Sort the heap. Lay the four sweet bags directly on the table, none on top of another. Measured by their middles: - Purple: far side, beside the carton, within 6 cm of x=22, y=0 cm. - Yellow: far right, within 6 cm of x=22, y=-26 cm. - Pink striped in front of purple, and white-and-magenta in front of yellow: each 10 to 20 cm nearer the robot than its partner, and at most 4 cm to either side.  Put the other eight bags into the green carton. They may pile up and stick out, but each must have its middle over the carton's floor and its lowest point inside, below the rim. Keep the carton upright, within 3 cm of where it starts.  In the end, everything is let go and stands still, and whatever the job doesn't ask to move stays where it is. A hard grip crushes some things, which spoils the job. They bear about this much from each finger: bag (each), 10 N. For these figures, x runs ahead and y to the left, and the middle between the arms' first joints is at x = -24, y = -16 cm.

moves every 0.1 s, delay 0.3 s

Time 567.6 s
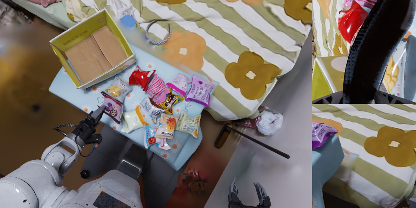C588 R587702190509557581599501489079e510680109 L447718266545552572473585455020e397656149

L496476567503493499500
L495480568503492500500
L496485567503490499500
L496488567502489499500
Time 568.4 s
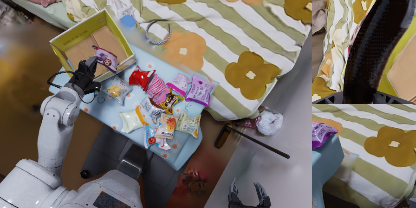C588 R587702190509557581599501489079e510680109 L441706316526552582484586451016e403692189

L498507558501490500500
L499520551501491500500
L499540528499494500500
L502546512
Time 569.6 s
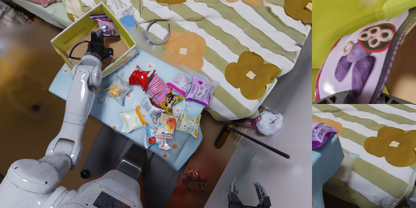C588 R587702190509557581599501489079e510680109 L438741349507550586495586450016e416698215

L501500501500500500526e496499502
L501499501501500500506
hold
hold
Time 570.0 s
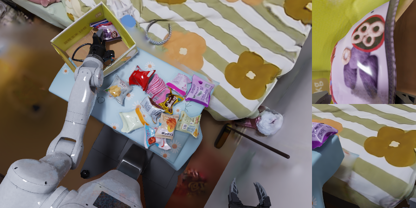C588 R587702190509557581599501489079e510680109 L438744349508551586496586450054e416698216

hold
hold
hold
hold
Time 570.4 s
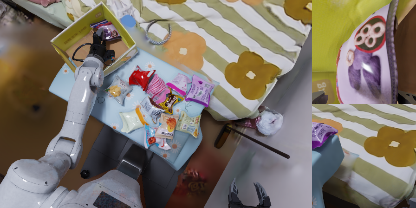C588 R587702190509557581599501489079e510680109 L439744349508550586495587450054e415698214

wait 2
L499493489
L498486477
L498480468
L496478465
L497465475
L498453485
L501438494501501499500
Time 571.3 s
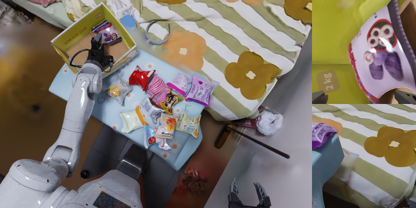C588 R587702190509557581599501489079e510680109 L438737338508550586495587450054e412698207

L502436494
L513452478501507498500
L524470461501513497500e478491475
L524494447499515497500e474486461
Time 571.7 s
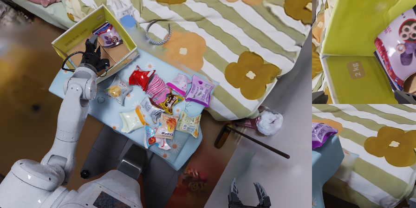C588 R587702190509557581599501489079e510680109 L438717332509552585495586448054e408697200

L525505444499515497500
L521514441498514497500
L518516440498514497500
L514519439497513498500
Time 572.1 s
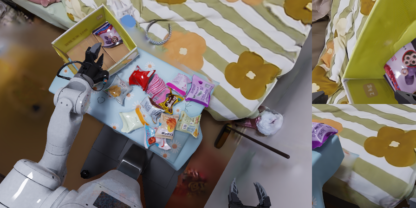C588 R587702190509557581599501489079e510680109 L448711315528550582489586451054e401692189

L511521439497512498500
L509523440498511498500
L507526440497510498500
L505527439497510498500
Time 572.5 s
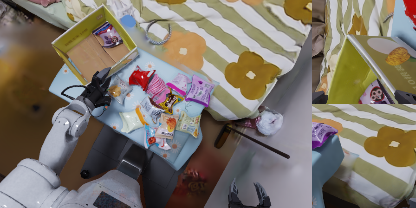C588 R587702190509557581599501489079e510680109 L455716294543550575484586452054e394682173

L504528439497510499500
L502529439497509499500
L501527440498509498500e484468491
L499528439497509499500e484472495
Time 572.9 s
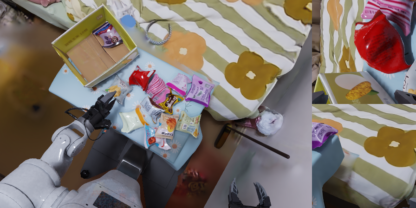C588 R587702190509557581599501489079e510680109 L459726268557549566479586454054e388665159

L499529438497509499500
L500527439498509499500
L499528439498509499500
L499517463498505499500
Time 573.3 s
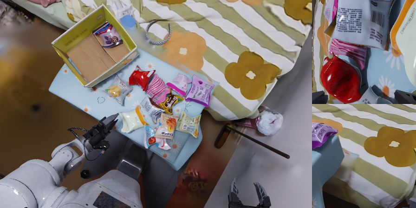C588 R587702190509557581599501489079e510680109 L459736245566548558476587456054e383655156

L499508487
hold
hold
hold
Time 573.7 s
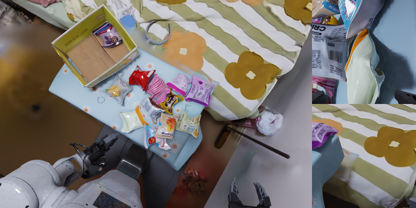C588 R587702190509557581599501489079e510680109 L459743229571548552474586456054e382652155

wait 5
L510506505500499500500
L520513511500497500500
L527516516500496499500
L529517519500497499500
L524514517
L520510514
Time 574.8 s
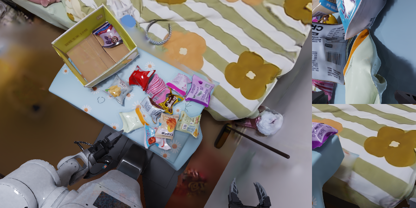C588 R587702190509557581599501489079e510680109 L465747233569548554475586455054e385658156

L514509511
L512508509
L507505505500500500495
L503501501500500500495
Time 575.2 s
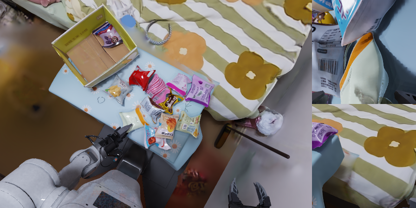C588 R587702190509557581599501489079e510680109 L473752239569548554476586455054e390666158

L500500500500500500494
L500500499500500500494
L500500499500500500494
L500500499500500500494
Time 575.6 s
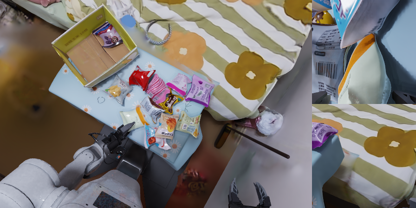C588 R587702190509557581599501489079e510680109 L475753240569548555476586455049e392669159

L500500500500500500494
L500500500500500500494
L500500499500500500494
L500500500500500500494
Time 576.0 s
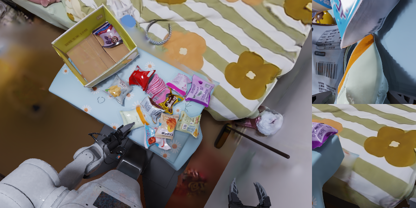C588 R587702190509557581599501489079e510680109 L475753240569548555476586455040e392669159

L500501500500500500494
L500501500500500500494
L500500500500500500494
L500500500500500500494
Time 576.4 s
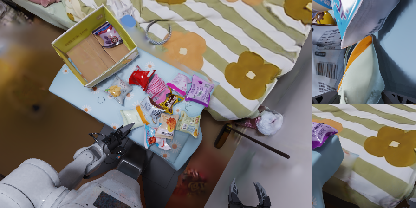C588 R587702190509557581599501489079e510680109 L475753240569548555476586455031e392669159

L500500500500500500494
L500500500500500500494
L500500500500500500494
L500500500500500500494
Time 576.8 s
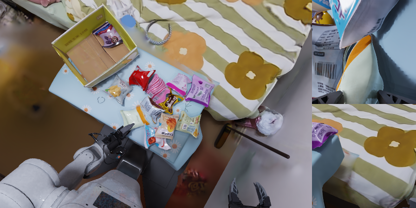C588 R587702190509557581599501489079e510680109 L475753240569548554476586455025e392669159

L500500500500500500495
L500500500500500500495
L501498501500500500507
L501497502
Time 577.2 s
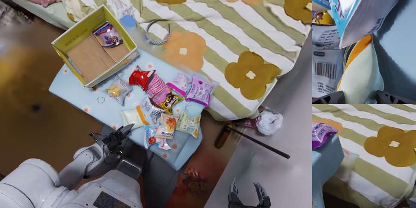C588 R587702190509557581599501489079e510680109 L475753240569548554476586455023e392669159

L501497501
hold
L493496498
L486492495
L479489494
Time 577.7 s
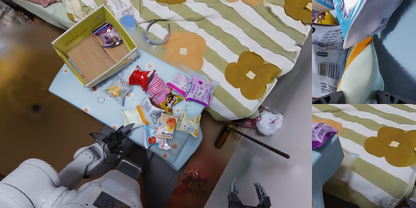C588 R587702190509557581599501489079e510680109 L475753241569548555476586455023e391668159

L477487494
L484475496
L491465498
L497475500e489482498
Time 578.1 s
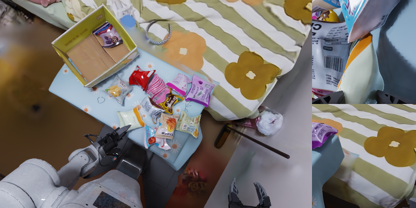C588 R587702190509557581599501489079e510680109 L469749238569547554477586455023e388663157

L497492500e492493502
hold
hold
hold
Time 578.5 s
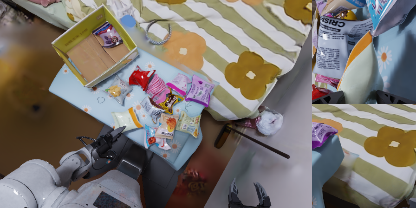C588 R587702190509557581599501489079e510680109 L467740238569547555476586455023e384656156

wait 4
L498492513500499500500
L495484525500498500500
L491474540501497500500
L489469549501496500500
L488465557502496500500
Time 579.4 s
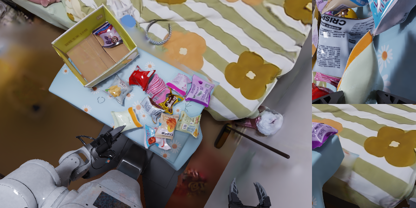C588 R587702190509557581599501489079e510680109 L466737242568548555477585453023e383657157

L488465559502496500500
L487466562503496500500
L487467563503495501500
L486470565503495501500
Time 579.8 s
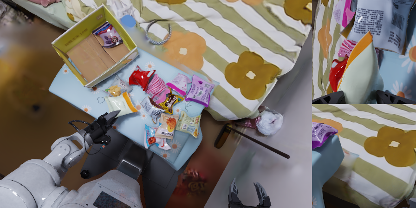C588 R587702190509557581599501489079e510680109 L462727259565549557480585451023e382660160

L487471565503495500500
L485480568503495500500
L484486568502495500500
L483492569502494501500
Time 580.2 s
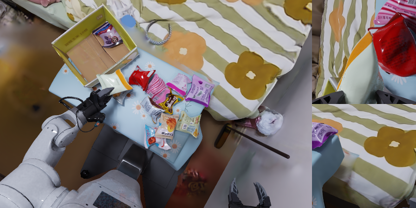C588 R587702190509557581599501489079e510680109 L456715285561549562483585450023e382673174

L484493570502494501500
L485495569501495500500
L484495569501496500500
L484501566501497500500
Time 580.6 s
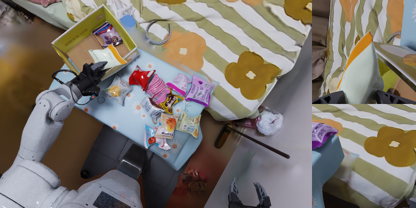C588 R587702190509557581599501489079e510680109 L451712308557549566486585450023e382682191

L486507563501497500500
L491527543
L496543525
L498552508
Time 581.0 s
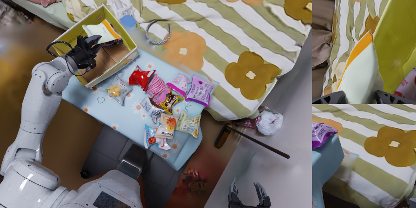C588 R587702190509557581599501489079e510680109 L444713337553548570488586450023e385687213

L499547502
L500536500
L501529500
L501513501500500500526
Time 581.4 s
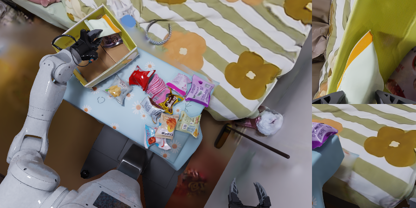C588 R587702190509557581599501489079e510680109 L442730343553547571489586451023e389688220

L501505501499500500527
L500499502500500500516
L500499501
hold
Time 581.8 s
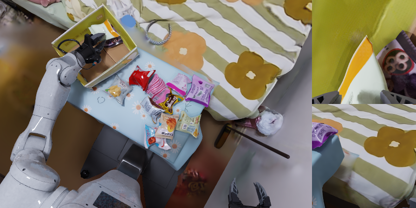C588 R587702190509557581599501489079e510680109 L442737343552548570489586450046e390689221

hold
hold
hold
hold
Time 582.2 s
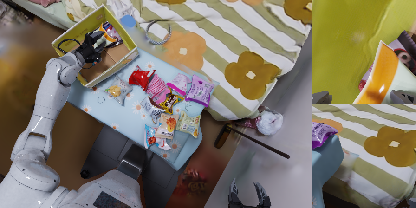C588 R587702190509557581599501489079e510680109 L442737343553548570489586450047e391689221

hold
hold
L492493490
L485487480
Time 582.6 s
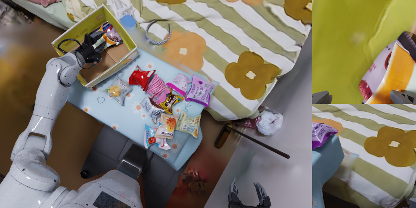C588 R587702190509557581599501489079e510680109 L442737343553548570489586450047e389689219

L479480474
L478474472
L492461475500503503506
L507453478499506505506
L526459468499512509516
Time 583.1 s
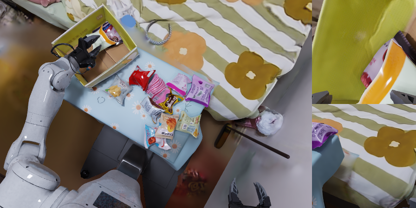C588 R587702190509557581599501489079e510680109 L436729334553548570489586450047e384686213

L536475456499517513513
L542487448497519514518
L542491447497519514511
L543497447497520514509
